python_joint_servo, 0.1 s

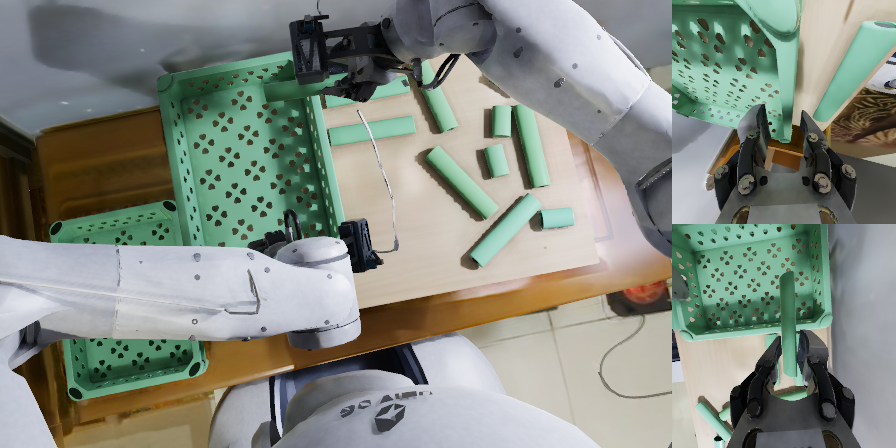R joints -25 -62 17 -67 -24 -47 53, 513 -26 356, 5 61 -79, 100 -8 0, 20. L joints 12 -72 25 -113 33 13 -83, 296 99 290, 25 24 -94, -97 1 -26, 41. Camera 201 27 1153, 15 -3 -99, -20 -98 0
right.servo_j([-0.434, -1.088, 0.304, -1.172, -0.421, -0.827, 0.927])
right.gripper.move(0.020)
left.servo_j([0.209, -1.253, 0.430, -1.964, 0.570, 0.229, -1.449])
left.gripper.move(0.041)

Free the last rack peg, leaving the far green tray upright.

right.servo_j([-0.418, -1.281, 0.279, -0.989, -0.485, -0.848, 0.890])
right.gripper.move(0.000)
left.servo_j([0.123, -1.201, 0.394, -2.080, 0.454, 0.225, -1.407])
left.gripper.move(0.042)
